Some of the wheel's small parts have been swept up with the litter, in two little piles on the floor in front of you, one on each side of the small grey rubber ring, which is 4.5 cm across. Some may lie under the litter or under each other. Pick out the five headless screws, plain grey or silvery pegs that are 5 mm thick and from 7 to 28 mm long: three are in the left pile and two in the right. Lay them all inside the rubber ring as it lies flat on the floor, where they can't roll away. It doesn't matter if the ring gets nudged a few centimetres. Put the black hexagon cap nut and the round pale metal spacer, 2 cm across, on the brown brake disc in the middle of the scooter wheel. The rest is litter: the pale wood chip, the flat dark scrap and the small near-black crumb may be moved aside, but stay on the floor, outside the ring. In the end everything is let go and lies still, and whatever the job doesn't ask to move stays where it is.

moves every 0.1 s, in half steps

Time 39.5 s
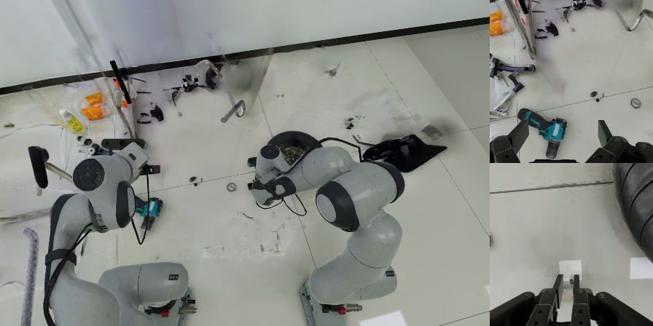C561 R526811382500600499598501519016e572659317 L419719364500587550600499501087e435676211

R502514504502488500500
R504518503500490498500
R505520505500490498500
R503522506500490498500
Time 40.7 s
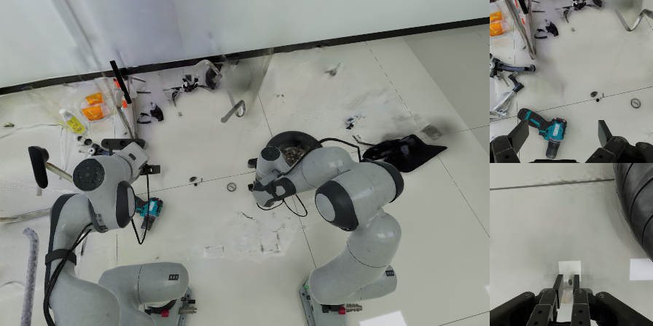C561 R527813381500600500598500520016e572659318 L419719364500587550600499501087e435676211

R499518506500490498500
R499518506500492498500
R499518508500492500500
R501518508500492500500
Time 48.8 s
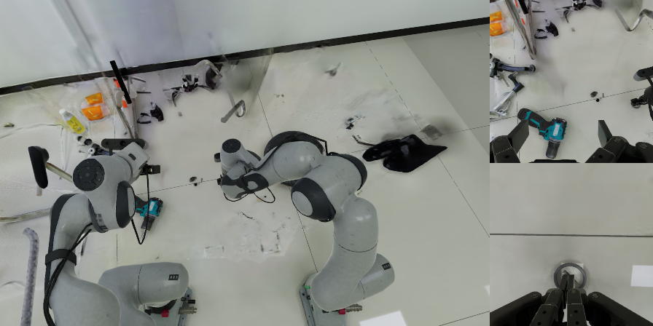C561 R492813389500600500596500526003e559670328 L419719364500587550600499501087e435676211

R502498500500500498514 L507512505496500500460
R502500498500500498507 L511524511490500499460
R502484498500500500507 L523548521486502500460
R502468498 L534568530482502500460
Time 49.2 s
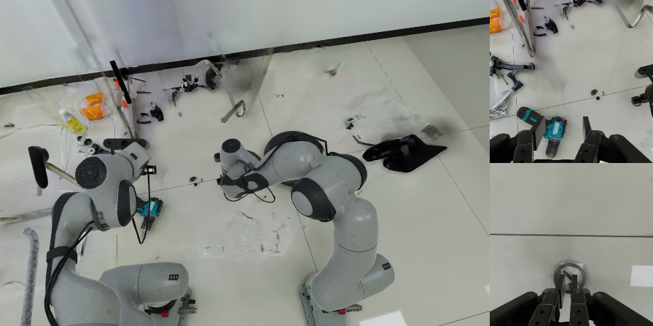C561 R492813390500600500596500526011e559670327 L419722364500588547600500501048e435673213

R502448498502502500500 L545582541480500500463
R503428496504504500500 L552590548482500498470
R507416491504504501500 L552588548486500498486
R520404481506504501500 L552590548487500496500
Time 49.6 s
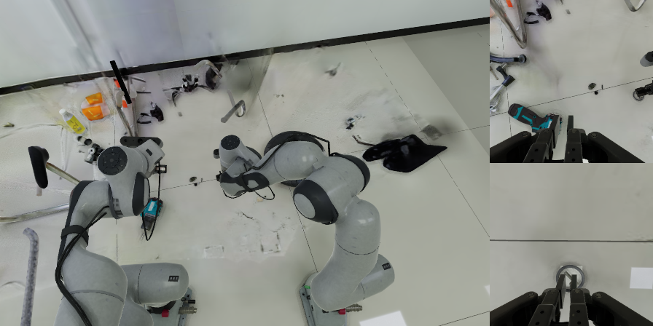C561 R491806392500600503597499526010e560667324 L425734369499592540600501499014e434665223

R535400473506506501500 L552590546487498496500
R550398464504508503500 L552590544487498496500
R569406455504508503500 L552590544488498498500
R585414451504508503500 L552590544488498498500
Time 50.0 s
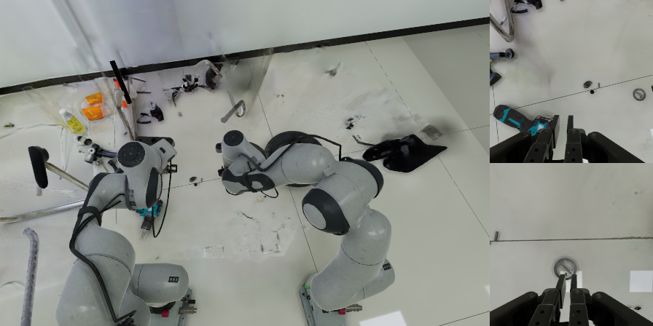C561 R495794392500600508597498522010e564660316 L431746375499594534600502499014e433656235

R596422448504506503500 L554590546487498496500
R577444452 L543564535491498495500
R575446454503500506500 L543564537491498495500
R575446454505500505500 L543564539492498497500
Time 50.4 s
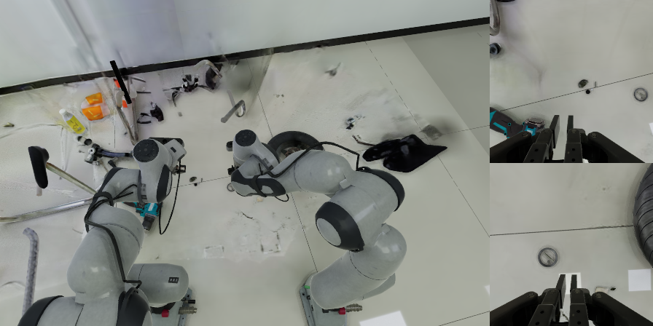C561 R506785389501599510598497518010e569653305 L436756379499595530600501499014e434651248

R581442456507500507500 L550574542490498497500
R568452461507500505500 L543560535492498497500
R572448463507500505500 L543566539489498495500
R576444462507500505500 L543570541489498495500
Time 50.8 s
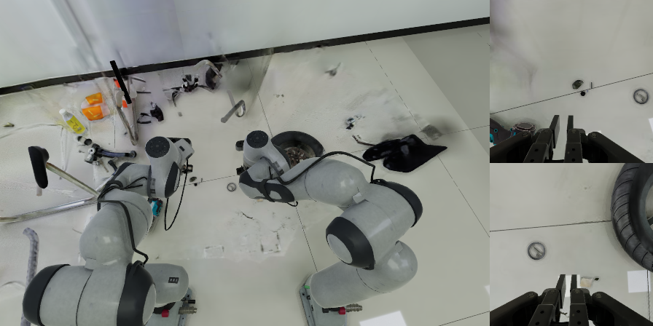C561 R515779387501599513599497517010e573650295 L440765383499597526600501498014e435648261

R584440461509500507500 L548578544490498497500
R572452467507500505500 L543564535492498497500
R576448464509500505500 L545570537492498497500
R578446462509500505500 L543572539492498499500
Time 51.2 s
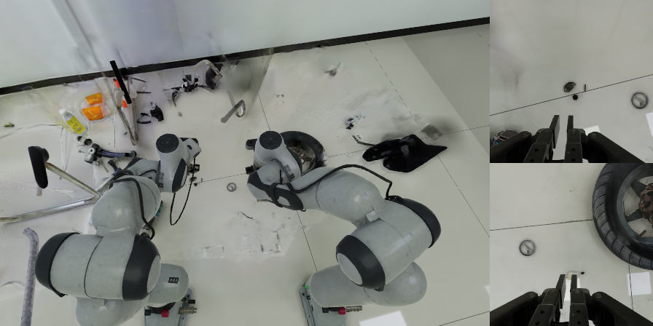C561 R524772385500599516599497515010e576647284 L446774387500598521600500498014e435647275

R586442461509500507500 L544578543490498499500
R572454465507500505500 L534564534492498501500
R576450462507500505500 L532568534492500501500
R578450460507500505500 L530570535492500501500
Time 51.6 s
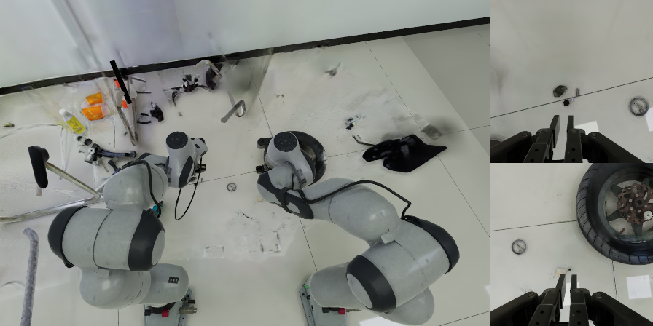C561 R533766383500598520599498513010e580647273 L451783391501599517600500498014e436648288

R585444457507502505500 L533576536490500501500
R570456461507500505500 L526560529494500501500
R572452461507500505500 L524560527492500501500
R571450459509500505500 L521560522492500501500
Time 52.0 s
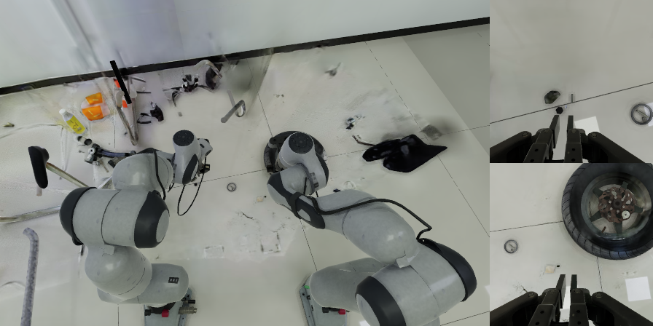C561 R543759381500597523599497511010e583648263 L454792395501599512600500498014e436650299

R579446458509500505500 L520562518492500501500
R564458464507500505500 L518550514494500501500
R568456461507500507500 L515546510492500501500
R570454461509500507500 L511544509492500501500
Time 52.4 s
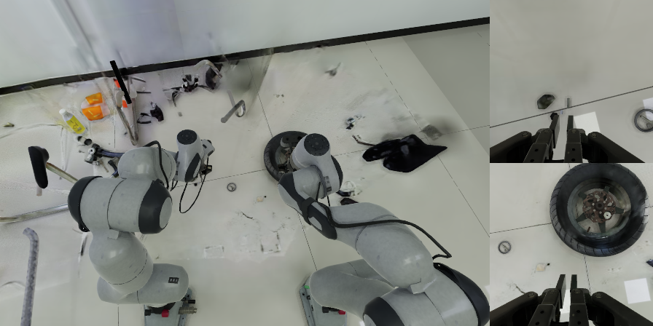C561 R553752379500596527600497508010e586650252 L455799396501600508600499498014e436653307

R578450460509500507500 L509544505490500501500
R562460464507498505500 L506536503492500503500
R564458462509498505500 L504530500490500503500
R566456462509498505500 L502524498490500503500
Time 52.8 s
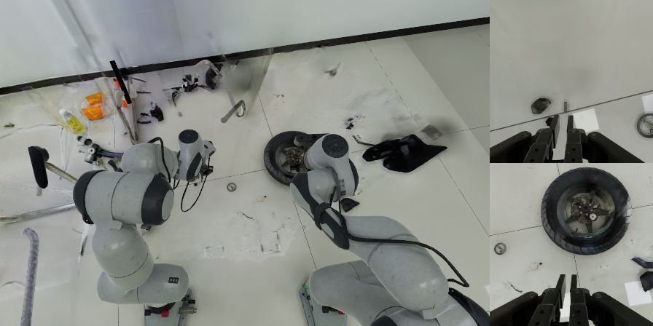C561 R561746377500596529600498506010e588653244 L456803397502600505600499498014e436655311

R576452460511498505500 L502522498488500503500
R562462466508498503500 L502516498490500503500
R566460464510498503500 L502512498492500503500
R568458463510498501500 L500510496
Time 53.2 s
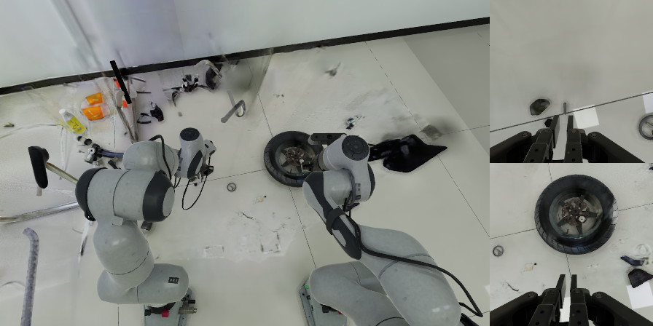C561 R571738374499595532600500504010e589658235 L456804397501600502600499498014e436657314

R578454462510498501500 L499508494
R563464468510496501500 L499508494
R565462468510498501500 L499506494
R566460466512498501500 L499506494
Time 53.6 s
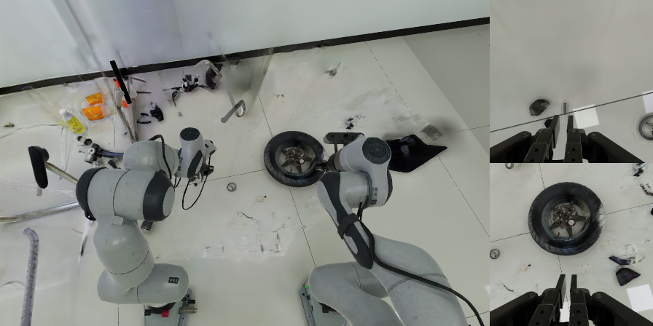C561 R581732372499593536600501501010e589662228 L456805397501600501600499498014e436657314

R570460465510498501500 L499506494
R568456465512498501500 L499506494
R561458468512498501500 L499506494
R551462472512496499500 L500506496
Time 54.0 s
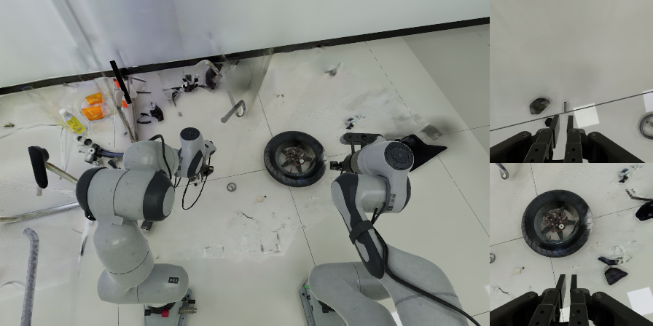C561 R591726370499592540600502498010e588667222 L456805397501600500600499498014e436657314

R537472475510496499500 L502506498
R530476478508496499500 L502504500
R524480481508496499500
R522482481508496499500
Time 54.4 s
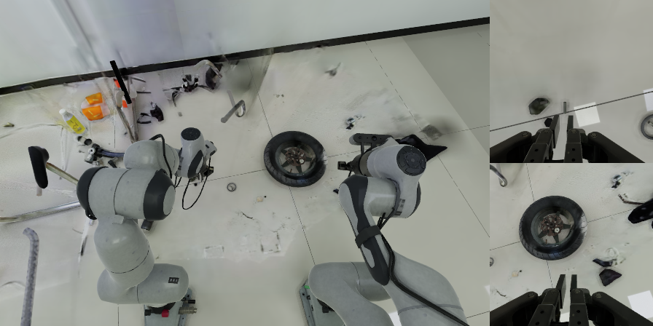C561 R596722368499590543600502497010e587669219 L456806397500600500600500498014e436657315

R520484481508496499500
R520484481508494499500
R518484482510496499500
R518486482512498499500
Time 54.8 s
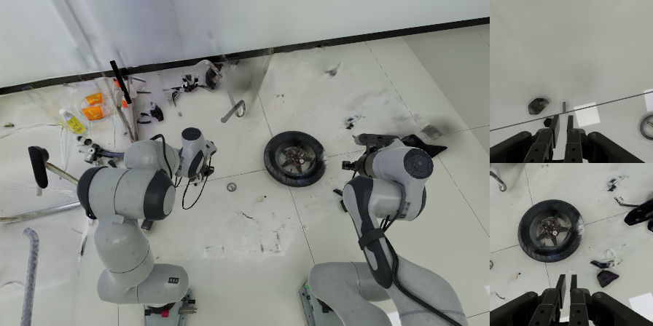C561 R598720368499589545600503495010e587671218 L456806397500600500600500498014e436657315

R514488482512498499500
R510494485510496499500
R504500485508494499500
R500504486506494497500
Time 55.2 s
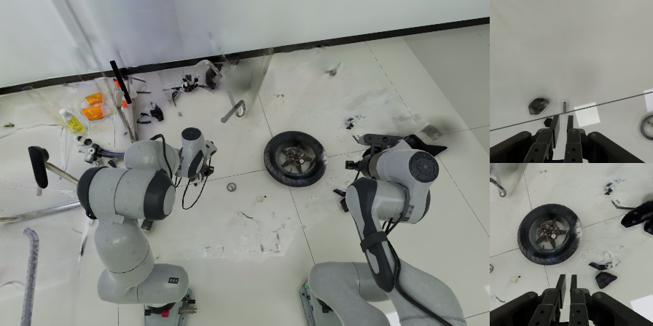C561 R600718367500588547600504494010e586672216 L456806397500600500600500498014e436657315

R499506488506492497500
R499506488506492497500
R499506488506492497500
R499506488506494497500
R499506488506494497500
R499504488506494497500
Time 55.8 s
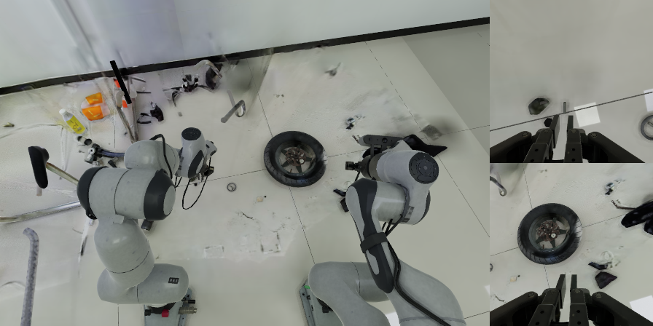C561 R600719367500588547600503495010e586673216 L456806397500600500600500498014e436657315

R499502490506494499500
R499502492504496500500
R499502494
R499504494
R499504494
R499504494
R499504494
R499504494
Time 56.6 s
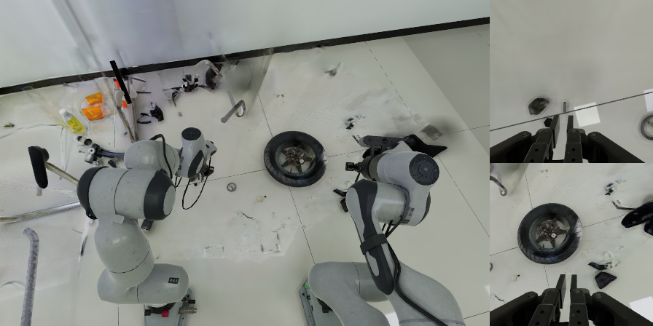C561 R600719366500588548600503495010e586673215 L456806397500600500600500498014e436657315

R499502494
R498500496
R496498499
R494498499
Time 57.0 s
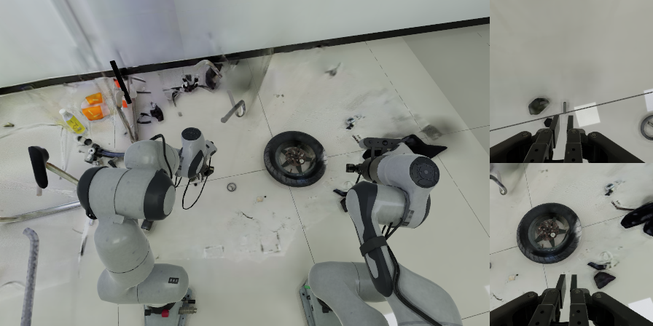C561 R601719366500588548600502496010e585674214 L456806397500600500600500498014e436657315

R494498501
R494500501
R496498502
R496498502
R496498502
R496498502
R496498502 L499508510500504500500
R496498500 L498516518
R496500500 L499520522500506500500
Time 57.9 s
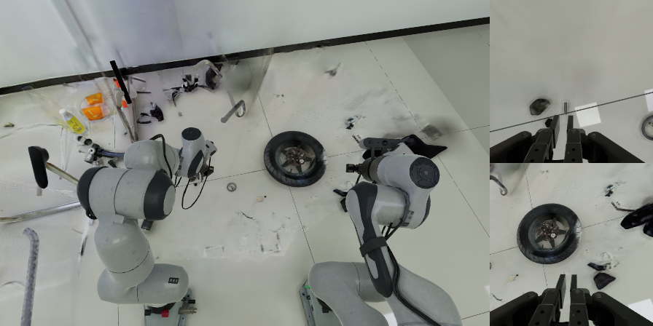C561 R600719366500587549600502496010e585675214 L456805397500600500600500497014e436658315

R496500500 L500530520
R496500500 L502536516
R494500501 L504540514
R494500501 L506534513
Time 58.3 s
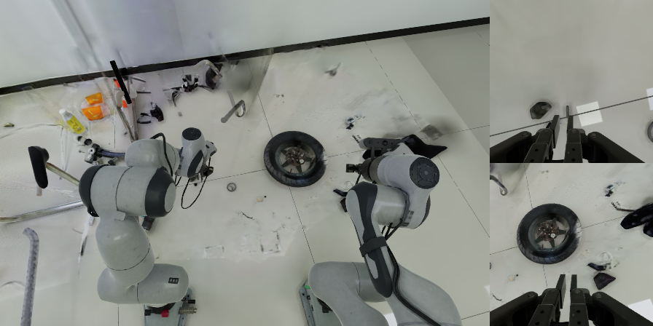C561 R600719366500587549600502496010e585675214 L455808398499600499600501496014e436659317

R494500501 L506532515
R496500500 L508532515
R496500500 L508530515
R496498500 L506528515
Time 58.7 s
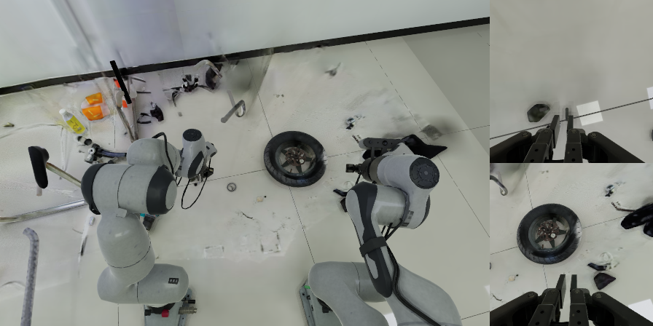C561 R600719366500587549600502496010e585675214 L455810397499600498600501496014e436660319

R496498500 L506524515
R496498500 L506520515
R496498500 L506518515
R496498500 L508516515
